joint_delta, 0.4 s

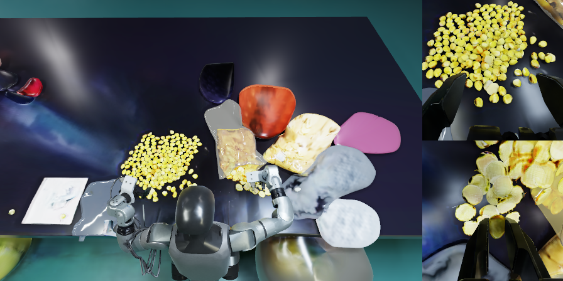R joints -51 -67 33 15 -10 4 79, 302 -266 66, 12 9 -99, 99 6 12, 16. L joints -5 49 54 -42 1 85 -82, 222 288 171, 76 -28 -59, -34 -94 1, 82. Camera -124 -47 1127, 53 3 -85, 5 -100 -1

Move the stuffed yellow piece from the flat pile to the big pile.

R496506497482514533501484
